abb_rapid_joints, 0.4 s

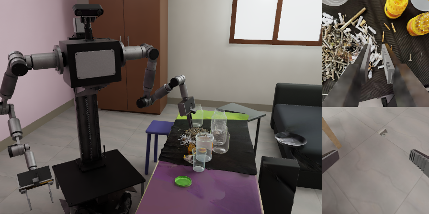R joints 72 -70 -96 -75 24 5 -3, 393 -394 -48, 77 2 -64, 1 -100 -1, 92. L joints -83 -97 68 -137 7 114 -5, 333 536 131, 21 13 -97, 53 -85 0, 15. Torso joints 511. Base. Camera 1653 -471 860, -81 48 -34, 51 86 0
T_ROB_R: MoveAbsJ [72.4,-70.3,-96.4,-74.7,23.7,5.3,-2.7], vmax, fine, tool0;
T_ROB_R: g_MoveTo 92.0;
T_ROB_L: MoveAbsJ [-83.5,-97.1,68.2,-137.2,6.8,113.9,-5.2], vmax, fine, tool0;
T_ROB_L: g_MoveTo 14.7;
Set_torso [510.7];
Set_base [0.0,0.0,0.0];

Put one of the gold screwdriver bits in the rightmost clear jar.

T_ROB_L: g_MoveTo 15.2;
Set_base [6.7,-2.3,-0.8];
